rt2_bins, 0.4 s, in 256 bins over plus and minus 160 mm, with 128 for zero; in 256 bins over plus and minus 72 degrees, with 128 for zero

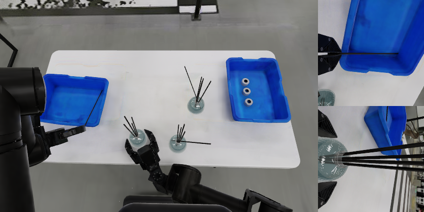R 364 131 22, 78 46 -41, 51 -86 0, 80. L 368 342 101, 48 -33 -81, 8 -91 41, 3. Camera 151 -1 856, 39 4 -92, 3 -100 -3

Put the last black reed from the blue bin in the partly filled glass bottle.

0 128 128 128 128 128 128 108 127 105 191 127 127 144 255
